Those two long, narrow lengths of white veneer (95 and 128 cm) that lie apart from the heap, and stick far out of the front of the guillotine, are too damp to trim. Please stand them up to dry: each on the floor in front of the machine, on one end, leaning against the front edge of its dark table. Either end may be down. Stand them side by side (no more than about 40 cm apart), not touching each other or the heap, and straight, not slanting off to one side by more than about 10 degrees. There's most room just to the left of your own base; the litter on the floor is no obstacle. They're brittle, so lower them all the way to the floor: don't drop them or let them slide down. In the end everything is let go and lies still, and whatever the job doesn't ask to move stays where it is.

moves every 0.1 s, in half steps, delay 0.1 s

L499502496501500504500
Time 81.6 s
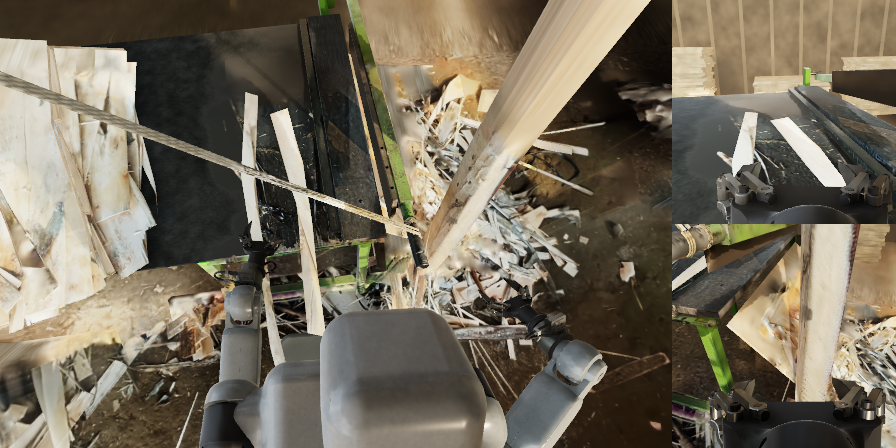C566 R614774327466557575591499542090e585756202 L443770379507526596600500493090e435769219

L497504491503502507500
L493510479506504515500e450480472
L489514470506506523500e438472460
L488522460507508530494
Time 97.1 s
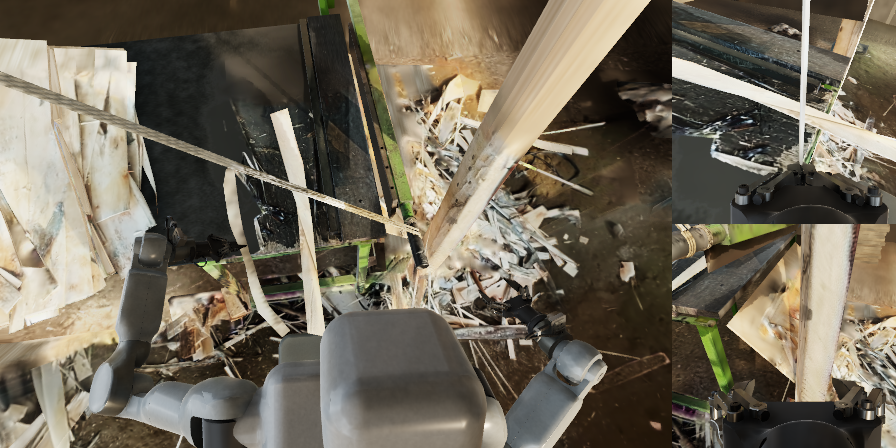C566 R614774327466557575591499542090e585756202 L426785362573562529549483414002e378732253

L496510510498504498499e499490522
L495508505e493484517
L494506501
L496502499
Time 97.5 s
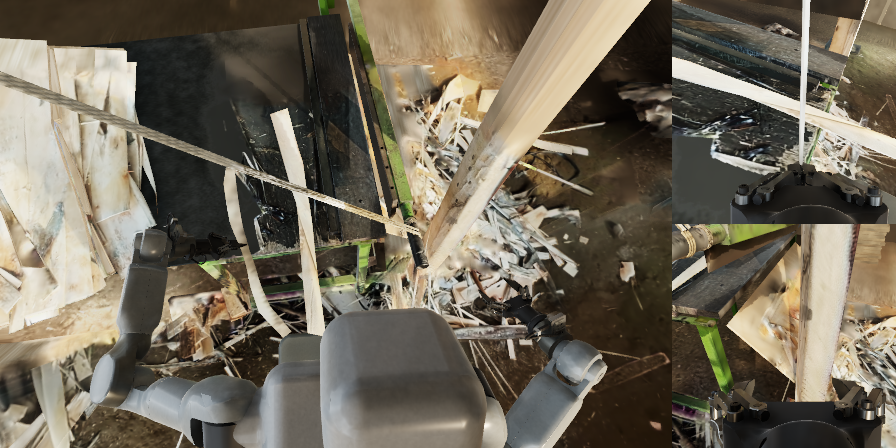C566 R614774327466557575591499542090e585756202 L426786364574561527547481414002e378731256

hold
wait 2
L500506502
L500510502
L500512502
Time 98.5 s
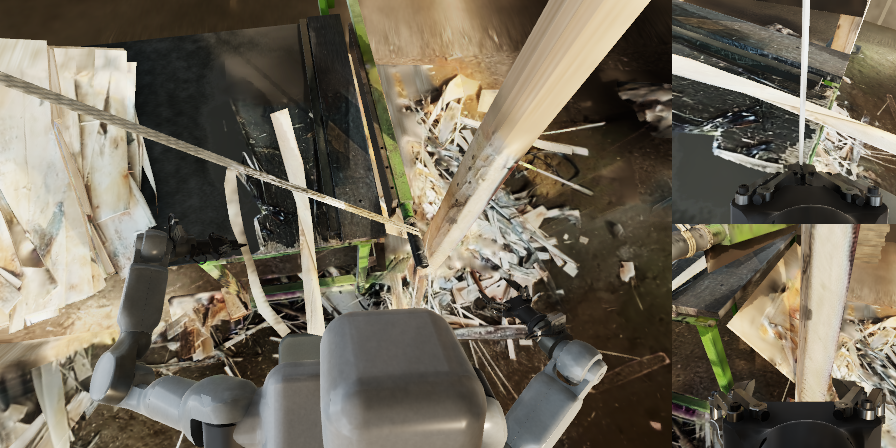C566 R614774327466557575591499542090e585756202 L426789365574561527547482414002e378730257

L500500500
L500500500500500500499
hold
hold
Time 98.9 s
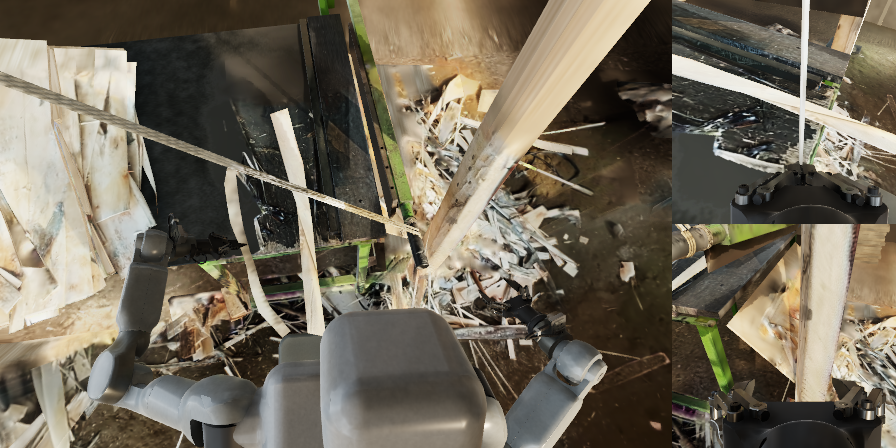C566 R614774327466557575591499542090e585756202 L426789365574561527547482414002e378729257

hold
hold
L500502500500500500514
L500502502500500500505
L499504508500500500508
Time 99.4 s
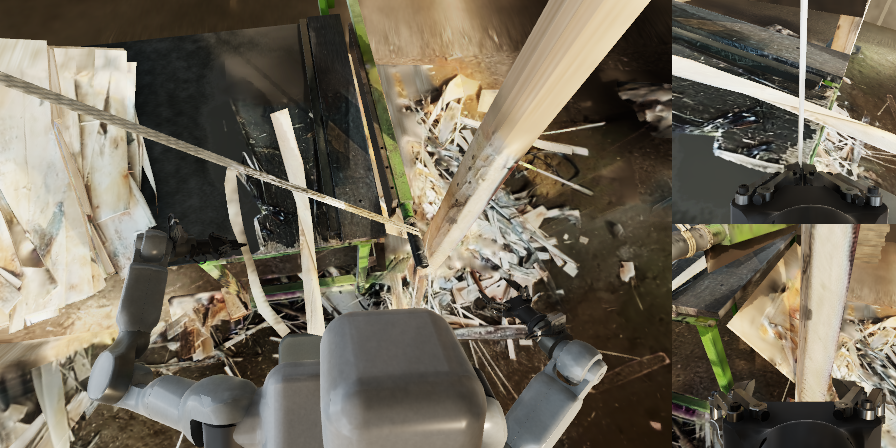C566 R614774327466557575591499542090e585756202 L426789365574561528547482414006e378729257

L500504512500500500505
L498500512500500500519
L494498509500500500515e496488512
L491492503500500500524e491480505
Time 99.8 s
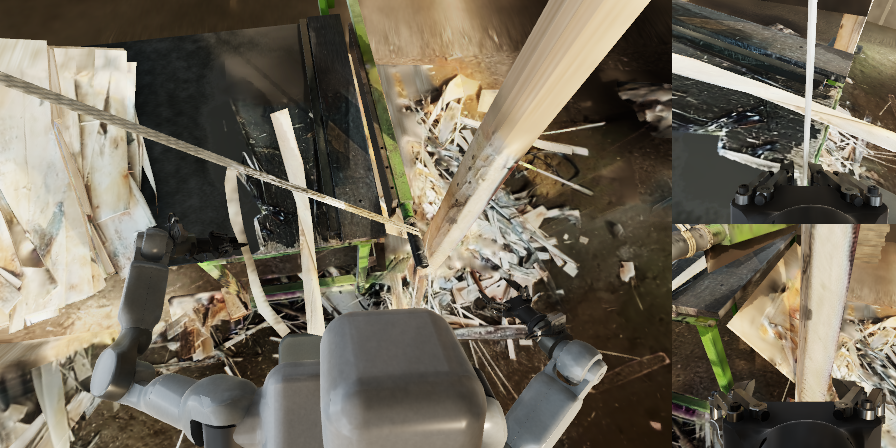C566 R614774327466557575591499542090e585756202 L426790367574561528547482414020e378730259

L485490496500500500516
L486490496500500500515
L492492497500500500507
L496494497
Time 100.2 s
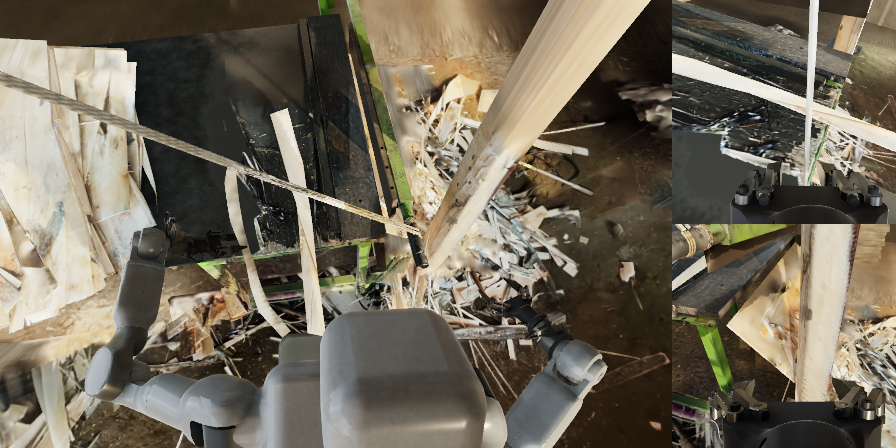C566 R614774327466557575591499542090e585756202 L423788366574561528547482414042e377727259

L498496500
hold
hold
L497492495
L491488493
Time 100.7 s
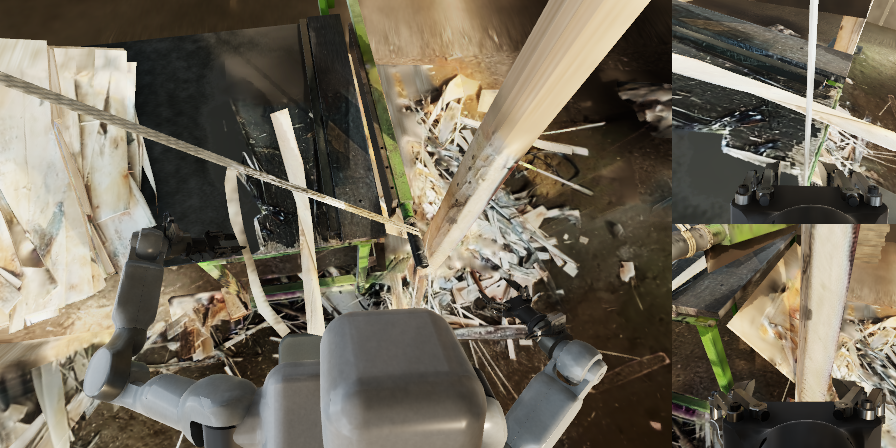C566 R614774327466557575591499542090e585756202 L423788366574561528547482414044e377727258

L476484484
L466480474502502498500
L455498463505502497500
L452518458507502493500e485476469
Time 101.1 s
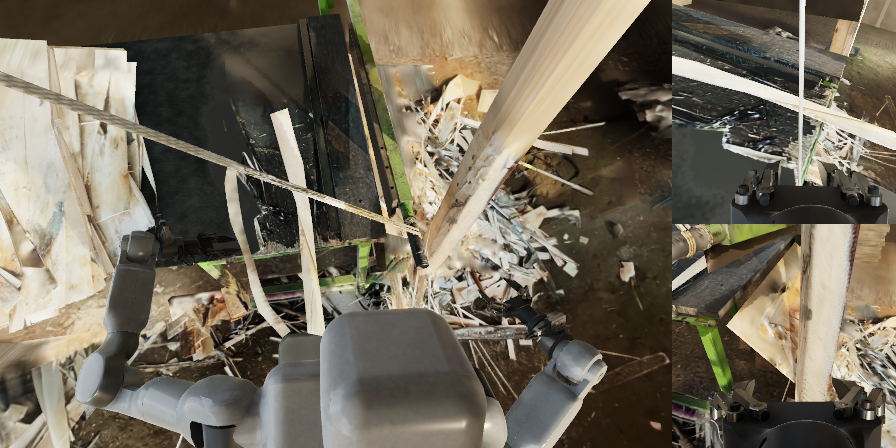C566 R614774327466557575591499542090e585756202 L417784361576559529546484413044e374723255

L467524468e489480480
L473536467505500497500
L479544464511500494500
L471560453509500493500
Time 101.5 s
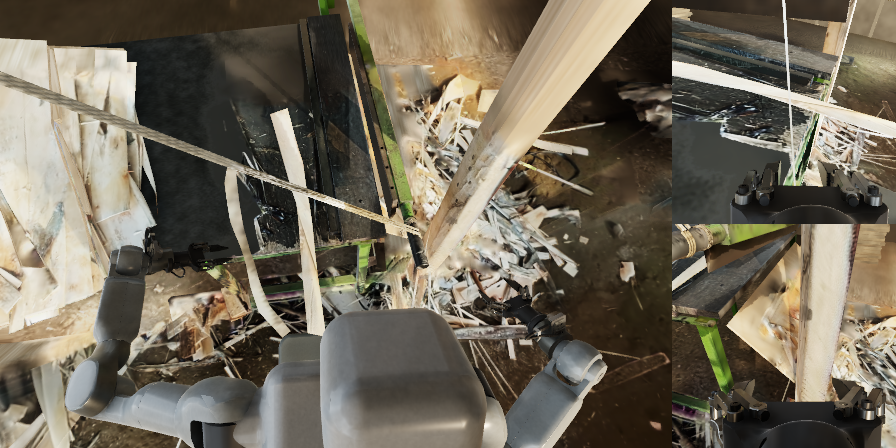C566 R614774327466557575591499542090e585756202 L411791354579553531544487411044e373722250

L481556454509500493500
L493558456511500494500
L501560454511502494500
L498538471505500497500
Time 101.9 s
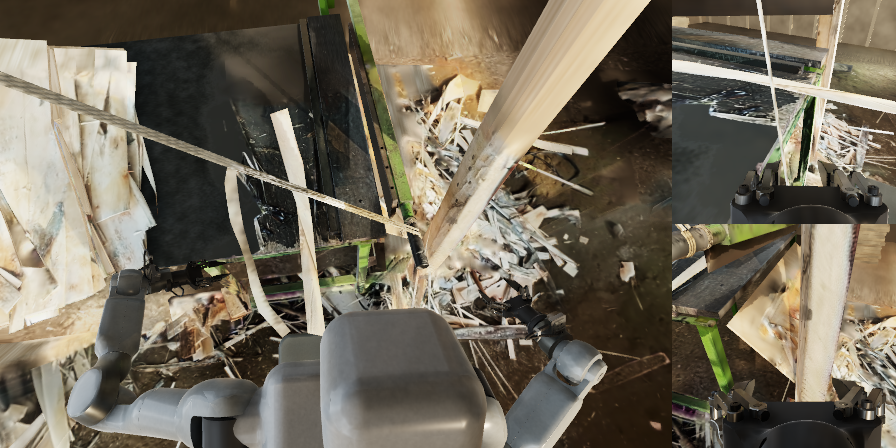C566 R614774327466557575591499542090e585756202 L409801346581548534542492410044e373724246

L510534475506500501500
L525540472512502502500
L535554457510504500500
L548550465510504504500
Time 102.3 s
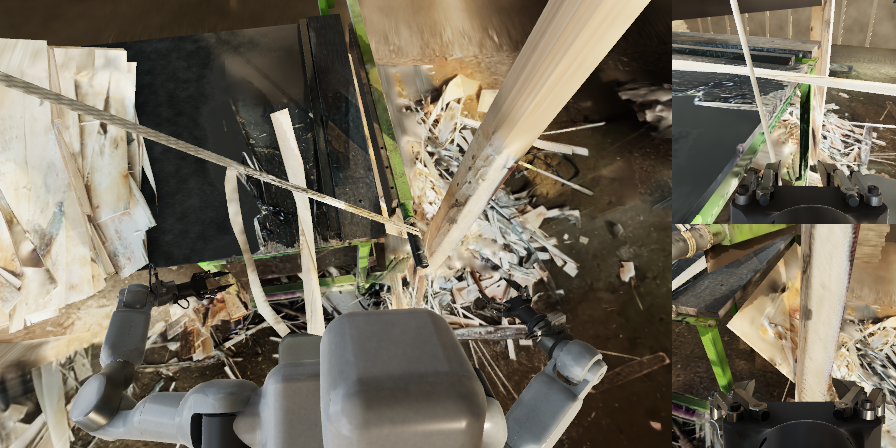C566 R614774327466557575591499542090e585756202 L411809340581545537542499409044e374726242

L555546472509502507500
L563538476511504508500
L539522482507504505500
L544516489509504506500
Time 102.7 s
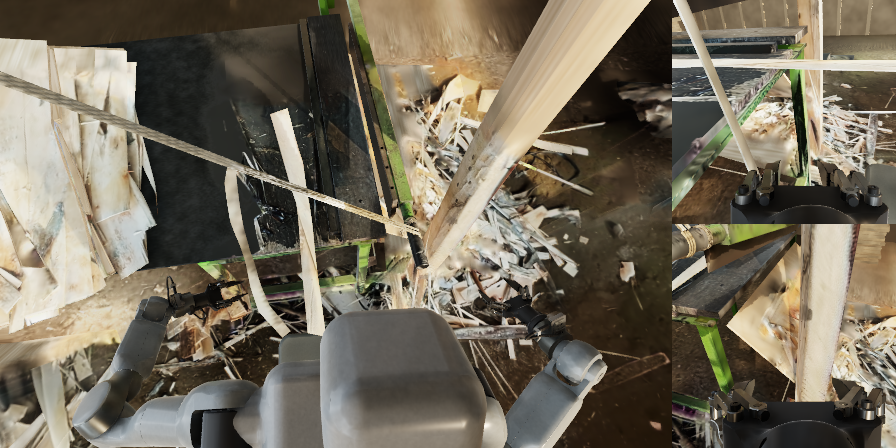C566 R614774327466557575591499542090e585756202 L421819335580547539540507409044e375727238

L556522493516502513500
L567522484516502513500
L572514479520504513500
L572510481526504516500e508504461
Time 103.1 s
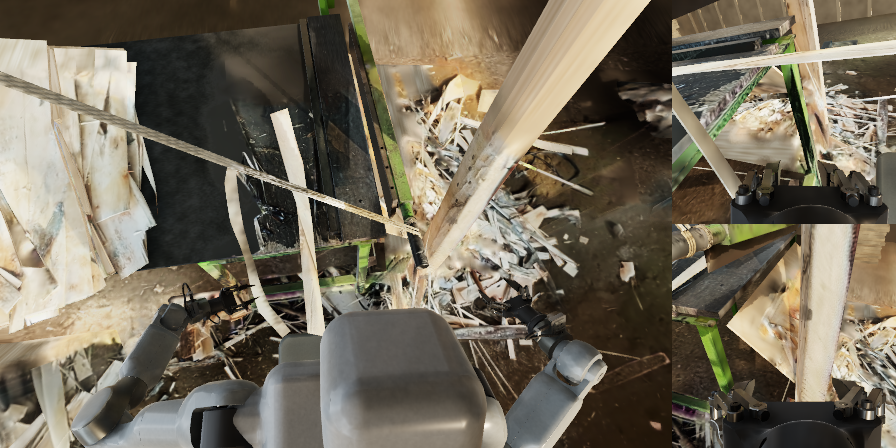C566 R614774327466557575591499542090e585756202 L433824333574550545538525411044e375727233

L553504484519504509500e509510469
L547496483521504507500
L543494483530504515500
L556488466532506513500
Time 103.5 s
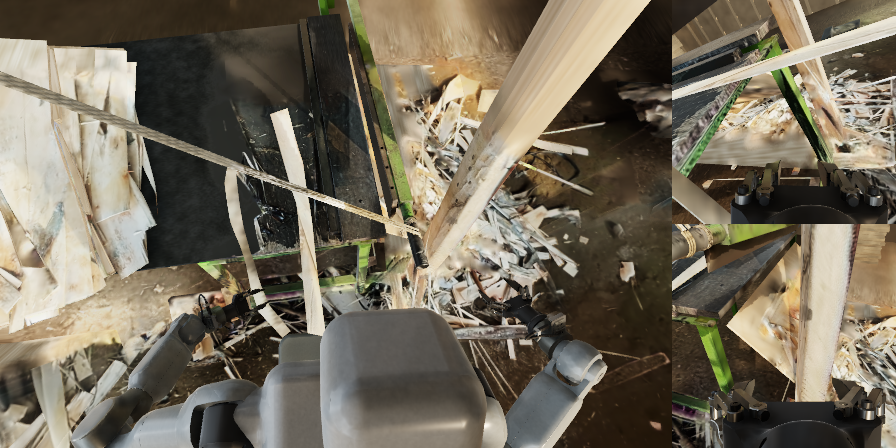C566 R614774327466557575591499542090e585756202 L441825330571548551533542415044e376727227

L552486464535506512500
L544482463535508510500
L541482460533508509500
L535480461533508509500
